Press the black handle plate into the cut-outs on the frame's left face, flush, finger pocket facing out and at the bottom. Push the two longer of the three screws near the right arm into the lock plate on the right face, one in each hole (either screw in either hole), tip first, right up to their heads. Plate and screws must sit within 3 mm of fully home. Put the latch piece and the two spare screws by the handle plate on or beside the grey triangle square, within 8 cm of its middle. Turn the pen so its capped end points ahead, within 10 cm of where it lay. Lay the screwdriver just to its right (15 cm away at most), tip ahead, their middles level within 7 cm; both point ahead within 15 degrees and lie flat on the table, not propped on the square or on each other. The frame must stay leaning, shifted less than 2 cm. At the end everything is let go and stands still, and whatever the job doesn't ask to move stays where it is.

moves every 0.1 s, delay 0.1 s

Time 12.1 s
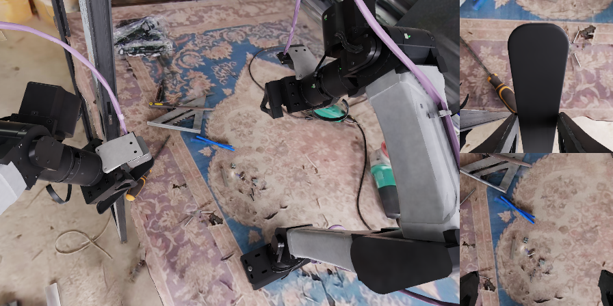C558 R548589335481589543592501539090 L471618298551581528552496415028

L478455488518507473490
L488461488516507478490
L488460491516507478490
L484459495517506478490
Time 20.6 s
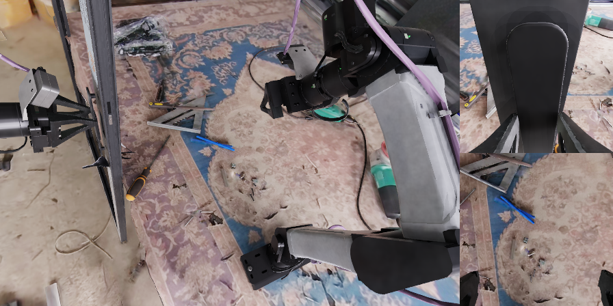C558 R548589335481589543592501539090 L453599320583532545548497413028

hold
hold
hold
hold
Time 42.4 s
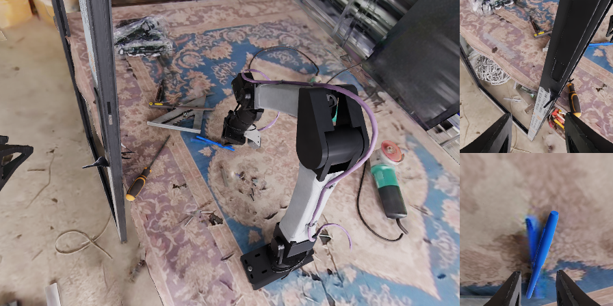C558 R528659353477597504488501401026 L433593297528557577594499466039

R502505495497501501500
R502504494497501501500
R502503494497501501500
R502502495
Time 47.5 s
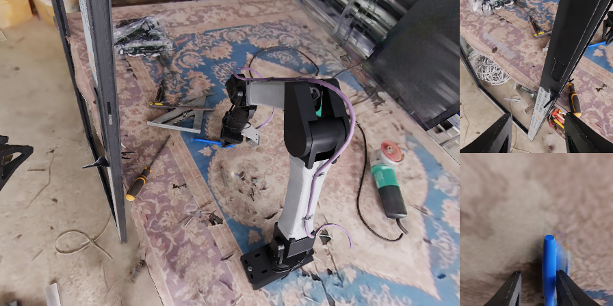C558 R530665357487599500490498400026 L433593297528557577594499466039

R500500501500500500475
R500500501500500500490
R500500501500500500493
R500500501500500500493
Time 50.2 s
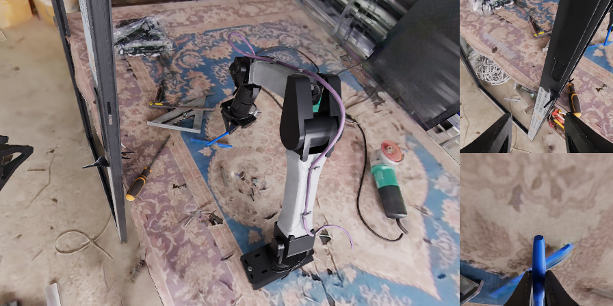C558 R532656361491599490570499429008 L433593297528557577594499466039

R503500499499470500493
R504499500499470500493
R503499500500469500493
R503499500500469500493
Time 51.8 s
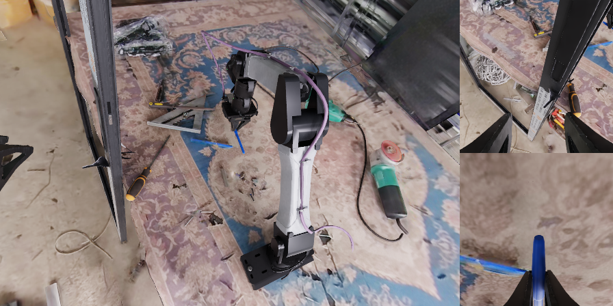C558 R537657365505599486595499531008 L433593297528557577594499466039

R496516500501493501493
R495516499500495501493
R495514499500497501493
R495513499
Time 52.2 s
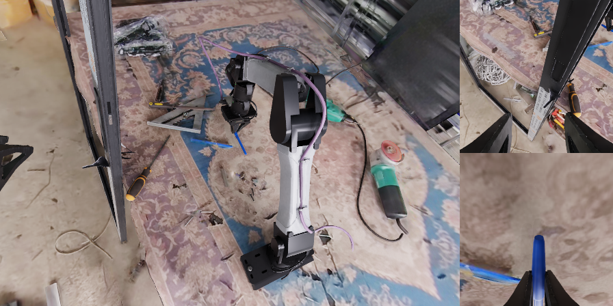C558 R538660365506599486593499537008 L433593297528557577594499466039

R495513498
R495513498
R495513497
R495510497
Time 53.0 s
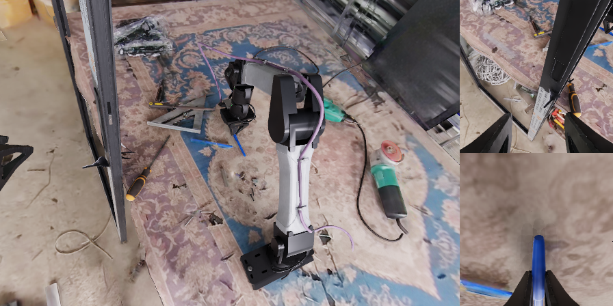C558 R538664365506599486592499538008 L433593297528557577594499466039

R495505497
R495505497
R495505497
R495504497
R496503498
R497501499
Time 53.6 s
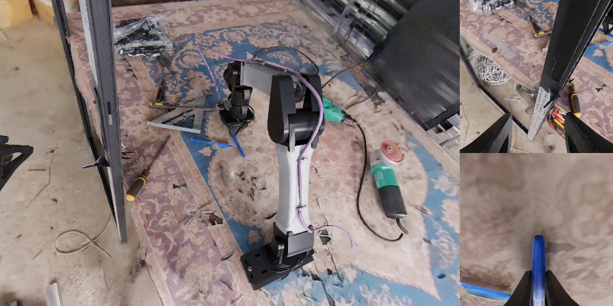C558 R537665365507599486592499539008 L433593297528557577594499466039

R498501499
R499501499
R499501499
R499501498
R498501498
R499500498
R498500499
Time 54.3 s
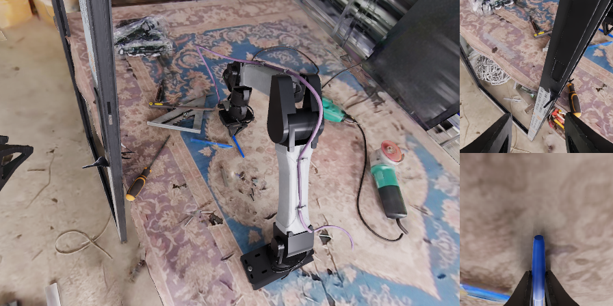C558 R537665365507599486592499539008 L433593297528557577594499466039

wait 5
R499500499500500501514
R499500499500500501513
R500500499500500501511
R499499500
hold
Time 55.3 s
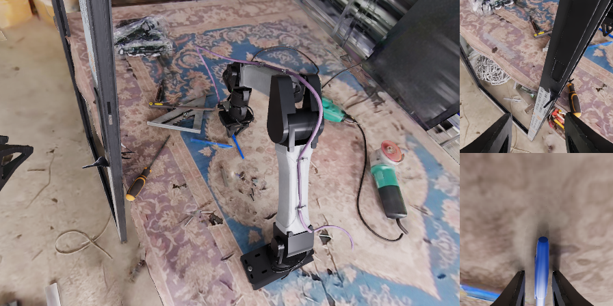C558 R537665364507599486592499539020 L433593297528557577594499466039

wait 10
R499488501
R500477501
R490465495500504501500
R482453491500506501500
R471456486501510502500
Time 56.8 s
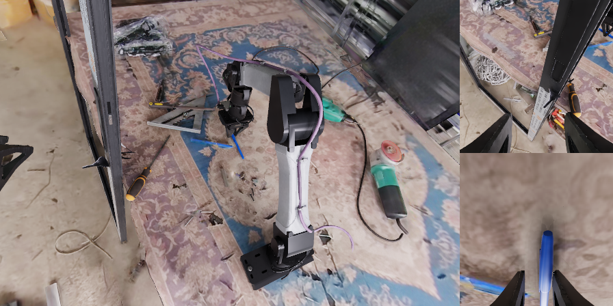C558 R535663363504599484592502538020 L433593297528557577594499466039

R464463481502513502500
R462474477501516502500
R476484482499514501500
R477487483499515501500
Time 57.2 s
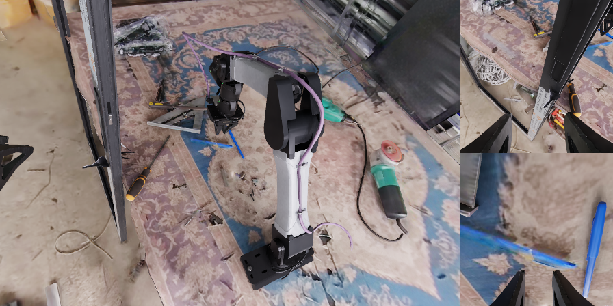C558 R523655358499599485595505531020 L433593297528557577594499466039

R474487484500516501500
R468486481501518501500
R473485488502514502500
R470484489503514502500
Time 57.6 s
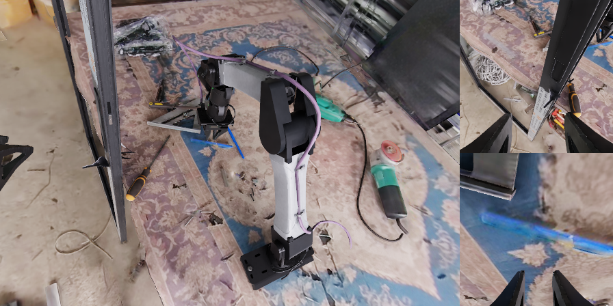C558 R515655351496598481598507520020 L433593297528557577594499466039

R470485489503516503500
R466485486503518503500
R474485490503514502500
R470485490503515503500
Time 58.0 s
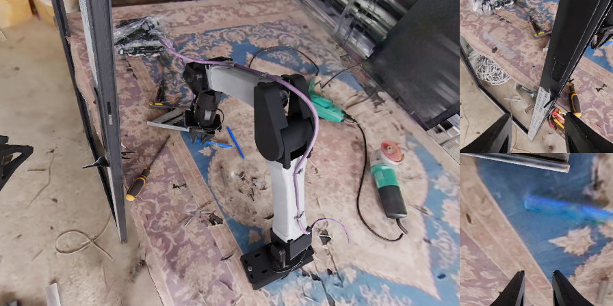C558 R505654345492598482599510508020 L433593297528557577594499466039

R469485490503516503500
R465485487503518503500
R473485491503514502500
R470485490503515503500
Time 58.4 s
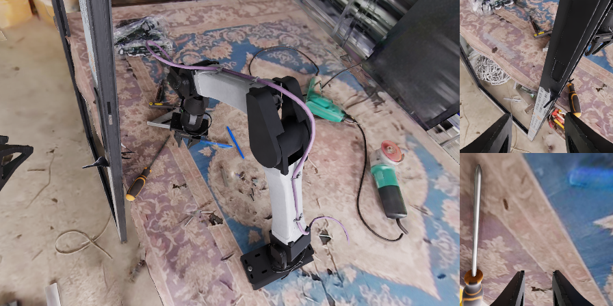C558 R495653340487598482599512497020 L433593297528557577594499466039

R469485490503517503500
R464485488503518504500
R472486492503514503500
R471488491503514504500
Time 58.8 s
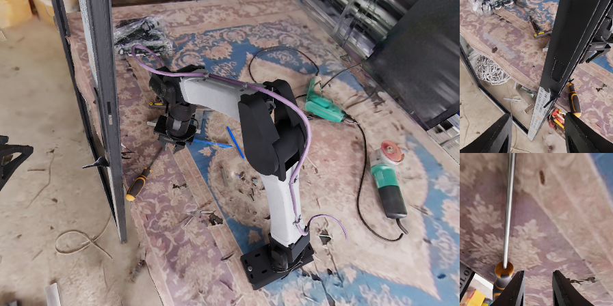C558 R485653334483597484598515486020 L433593297528557577594499466039

R473490493503515503500
R472490493503516503500
R479489498503512503500
R486496501503509502500
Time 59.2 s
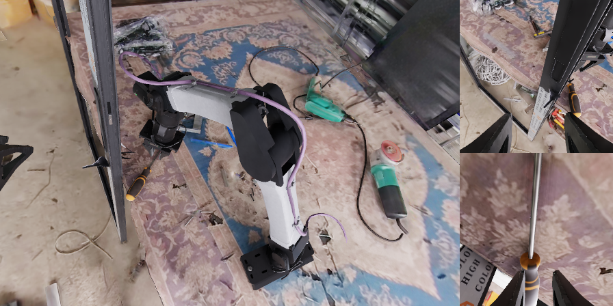C558 R477653329479597485596517476020 L433593297528557577594499466039

R493502506503507501500
R496507507504506501500
R496508507504505500500
R497507507503504500500
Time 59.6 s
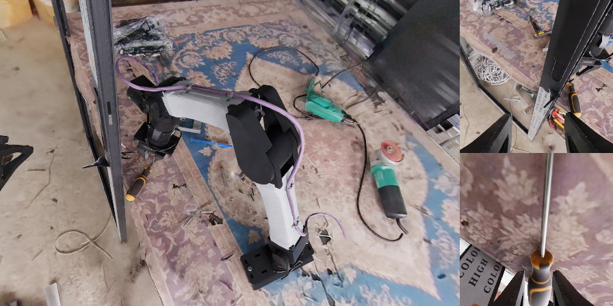C558 R475655328477596486594518471020 L433593297528557577594499466039

R496505508503504500500
R498508507503503499500
R499510505502503499500
R500512505502502498500
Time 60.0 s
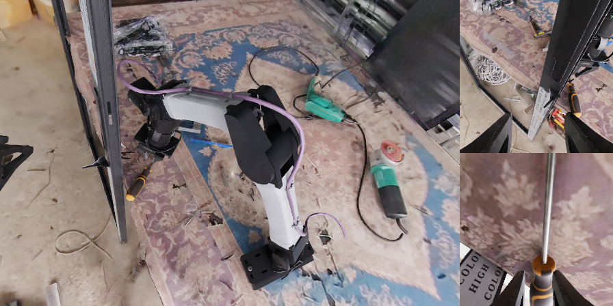C558 R474656328476596487593520470020 L433593297528557577594499466039

R500511505502502498500
R500508505502502498500
R501507504502502498500
R501506504502502497500
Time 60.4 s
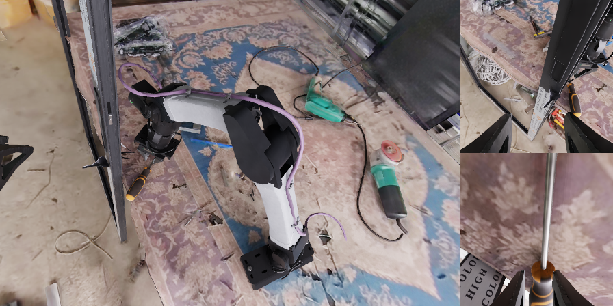C558 R474658328475596488593520470020 L433593297528557577594499466039

R501505504501502497500
R500504505502502498500
R500504505502502498500
R500504505502502498500
R501504504501502497500
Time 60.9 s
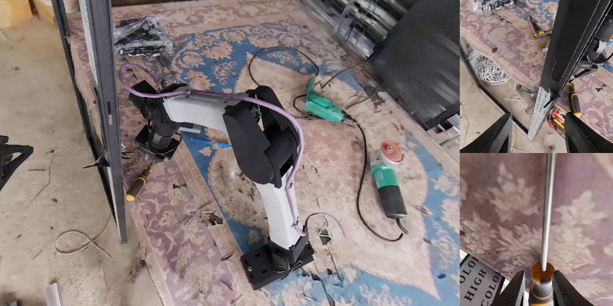C558 R474658328475596488593521470020 L433593297528557577594499466039

R501504504501502497500
R501504504501502497500
R500502505502502498500
R499501505502502498500
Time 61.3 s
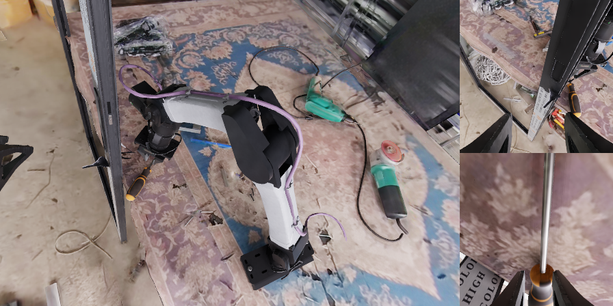C558 R474659328475596488593520470020 L433593297528557577594499466039

R499501505502502498500
R500501505
R499501505
R499501505
R499501505
R499501505
R499501505
R499501505
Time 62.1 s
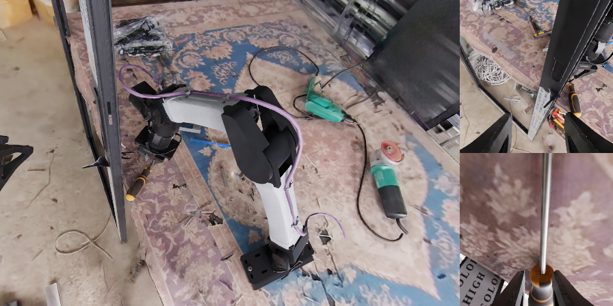C558 R474659328475596488593520469020 L433593297528557577594499466039

R499500504
R500499503
R499499503
R499498503
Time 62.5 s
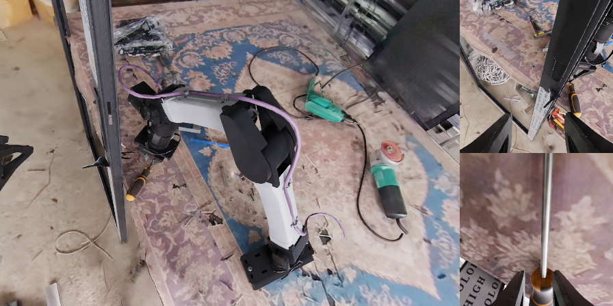C558 R474659329476596489593519468020 L433593297528557577594499466039

R500499502
R500499502
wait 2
R501503500
R501506499
R502509499
R503512498
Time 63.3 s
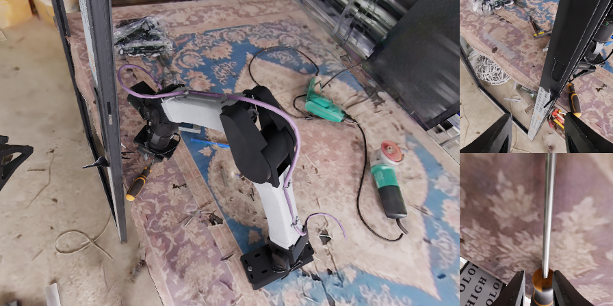C558 R474659329476596489593520468020 L433593297528557577594499466039

R504514498
R503515498
R503513498
R503509498
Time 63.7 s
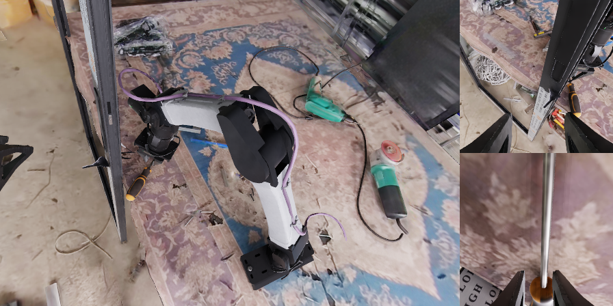C558 R474662329476596489593519468020 L433593297528557577594499466039

R503506498
R503505499
R504505498
R504505498
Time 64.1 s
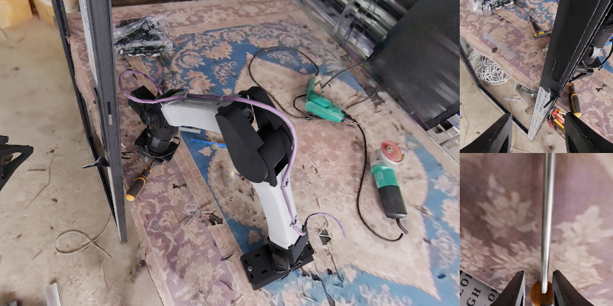C558 R473663329476596489593520468020 L433593297528557577594499466039

R504505498
R504505498
R504505498
R504505498
R504505498
R504504498
R503504498
R503503498
R503503498
R503503498
R503503499
R503503499
R503503499
R503503499
R503503498
R503503499
R502502499
R501502499
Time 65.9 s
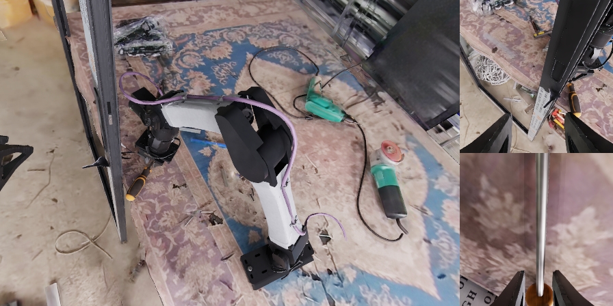C558 R474664329476597489593519468020 L433593297528557577594499466039

R502502499
R502502499
R502502499500500500480
R501501499500500500480
R501501499500500500494
hold
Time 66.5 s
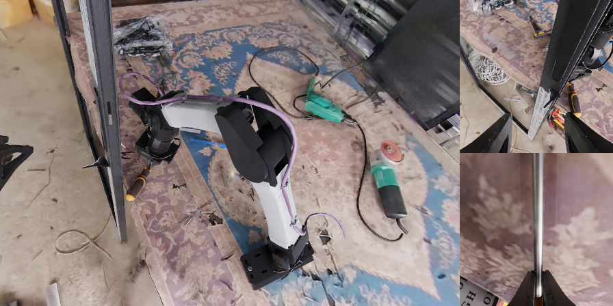C558 R474664329476597489593519468005 L433593297528557577594499466039

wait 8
R503491504
R504482508
R512468516500498500496
R518455524500496500496
R529459528501492501496
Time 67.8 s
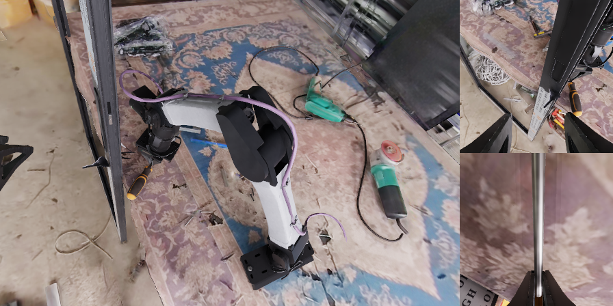C558 R475662330478597489593518468005 L433593297528557577594499466039

R538468525501489502496
R543477517500486501496
R542479514500484502496
R541480512500482503496
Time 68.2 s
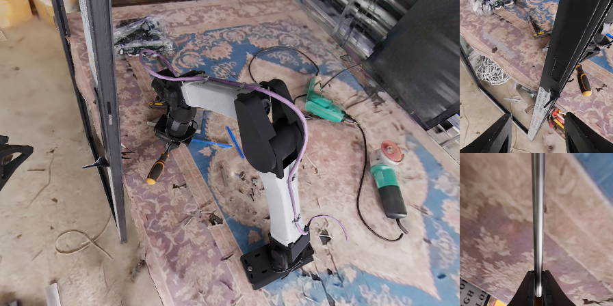C558 R487657340480597488595517474005 L433593297528557577594499466039

R541480512500482504496
R541480512500482504496
R540479512500482504496
R539479511500482504496
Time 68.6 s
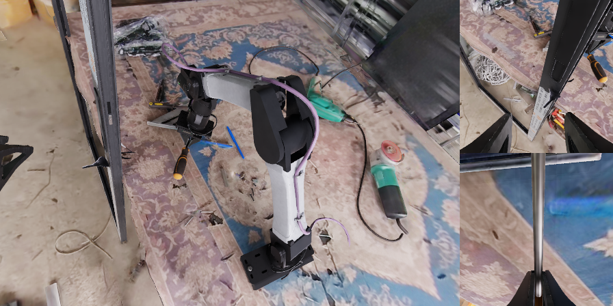C558 R501658346482597485598516486005 L433593297528557577594499466039

R539480512500482504496
R539480514500482504496
R539480516501482504496
R540483516500482503496
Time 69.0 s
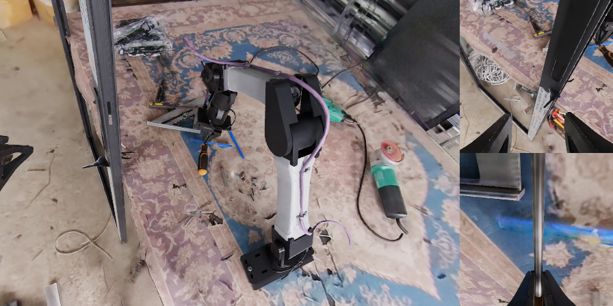C558 R514656351483597482598518499005 L433593297528557577594499466039

R541488514499481502496
R542492512498482501496
R543494511497482501496
R543494510497482501496
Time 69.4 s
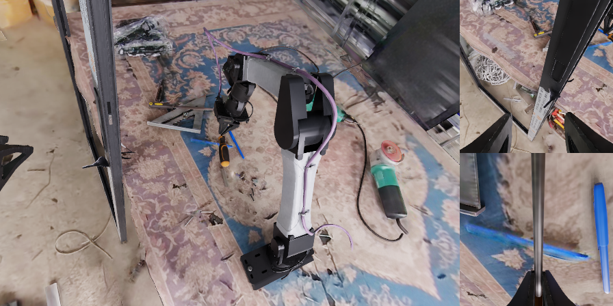C558 R527654358483597482597519513005 L433593297528557577594499466039

R543493511497482501496
R543494510497482501496
R542494509496482501496
R537495506496484501496
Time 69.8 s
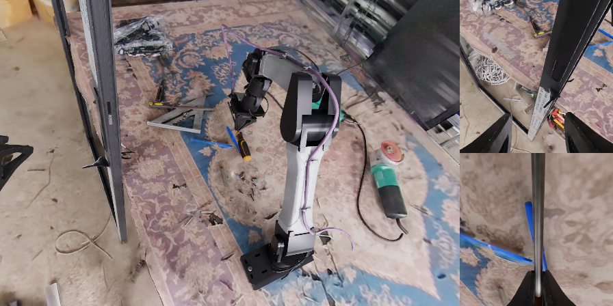C558 R540655365486597480595519526005 L433593297528557577594499466039

R527502501496487501496
R518507496496489501496
R510506494496492501496
R505507494496495501496
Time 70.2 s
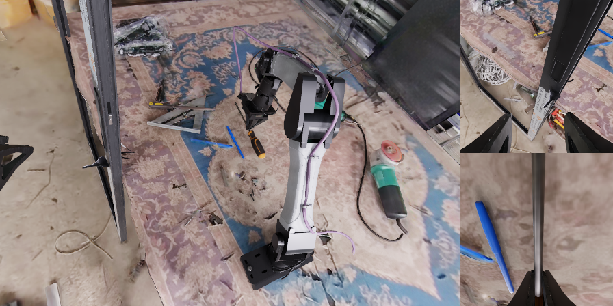C558 R549657368488597479592519535005 L433593297528557577594499466039

R502508495497496501496
R501509495497497502496
R501509495497498502496
R501508495497499502496
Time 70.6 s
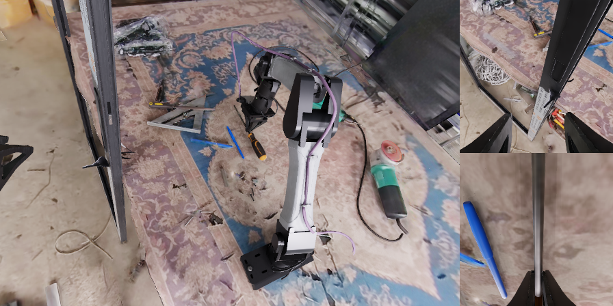C558 R550660368489597477591519538005 L433593297528557577594499466039

R500507495
R500507495
R500507495
R500505496
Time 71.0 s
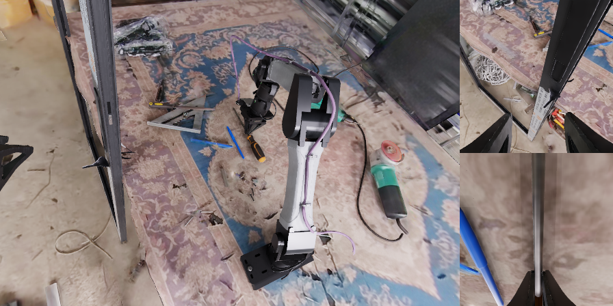C558 R550663367489597477591519538005 L433593297528557577594499466039

R500502496
R500500496
R500500496
R500500496
R500500496
R500500496
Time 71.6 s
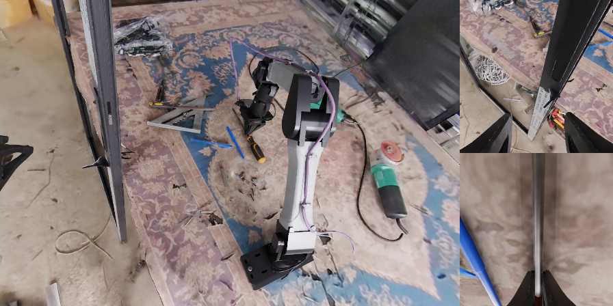C558 R550664367489597477590519538005 L433593297528557577594499466039

R500500496
R500500497
R500500498499500500516
R500500498500500500516
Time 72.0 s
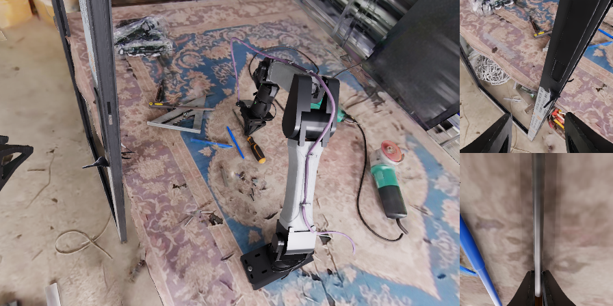C558 R550664367488596476590521538006 L433593297528557577594499466039

R500500498500500500513
hold
hold
R500498500
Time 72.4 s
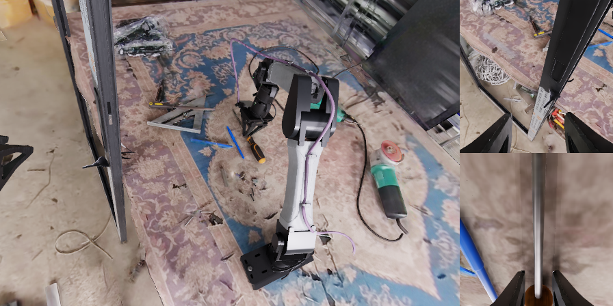C558 R550664366488596475590521538020 L433593297528557577594499466039

R500497501
R500497502
R500497502
R500497502
R500497502
R500497502
R500497502
R500497502
R500497501
R500497501
R499497502
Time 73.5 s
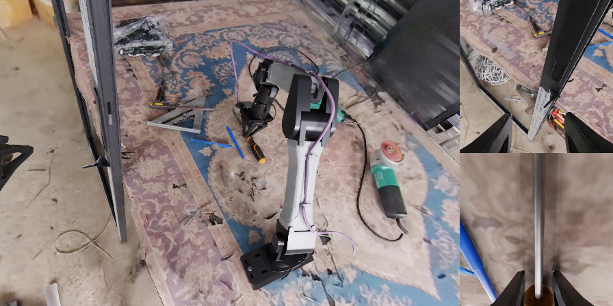C558 R550665366488596474590521538020 L433593297529557577594499466039

R499497502
R499497502
R499496503
R499496502
R499497502
R499496503
R499497502
R499496503
R499496502
R499497502
R499496503
R499497502
R499497502
R499496502
R499485503
R499474503
R498458498502498500500
R495444495503496500500
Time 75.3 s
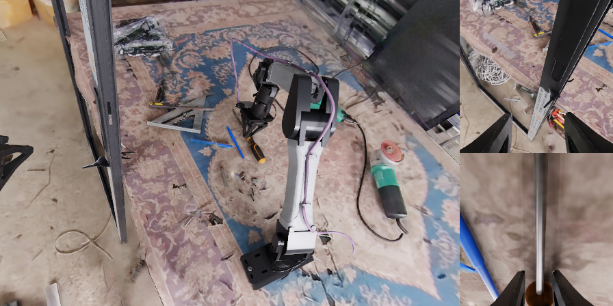C558 R550663366488596473590522538020 L433593297529557577594499466039

R490450480504489500500
R485460470506484501500
R486476471505485500500
R484488472506482500500
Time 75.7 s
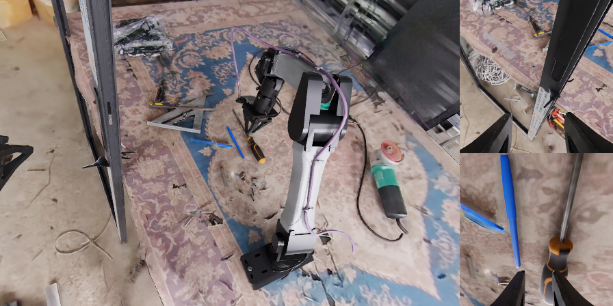C558 R548651358489596474586522545020 L433593297529557577594499466039

R485496476509481500500
R488497479508483500500
R485493480511481501500
R483493481512480501500
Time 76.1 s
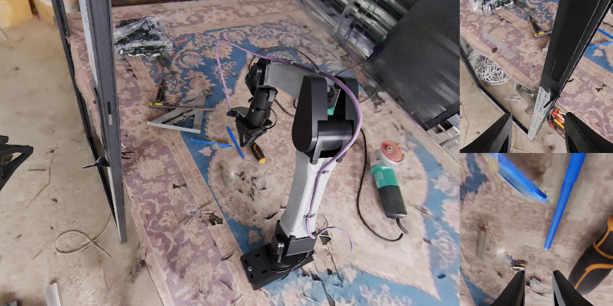C558 R543651347493596472577523559020 L433593297529557577594499466039

R486494481511483501500
R484494480511482501500
R483496479511481501500
R486496481510483501500
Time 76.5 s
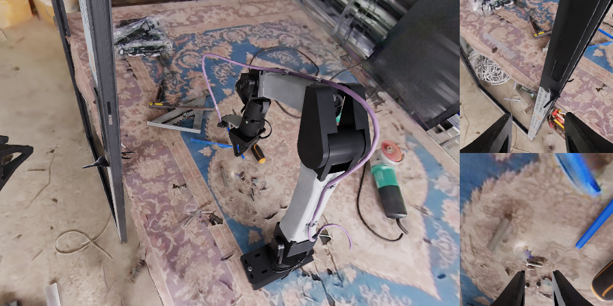C558 R539651337496597477565521573020 L433593297529557577594499466039

R483496479510481501500
R483496478511481502500
R486497481509484501500
R483496478509482501500
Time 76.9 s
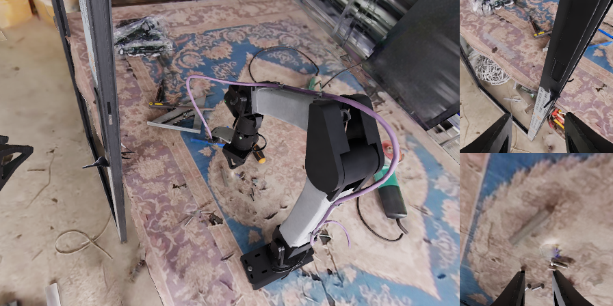C558 R534652326499598481549518585020 L433593297529557577594499466039

R482497478510481502500
R485498479509484501500
R484497477509483502500
R482497477510483502500
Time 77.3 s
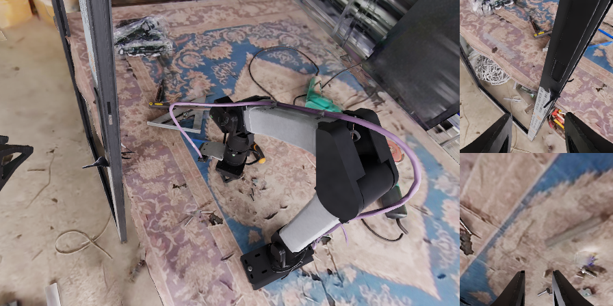C558 R529652316501599485532514594020 L433593297529557577594499466039

R485498479509485502500
R483498477509484502500
R482498476509483503500
R484498479508486502500
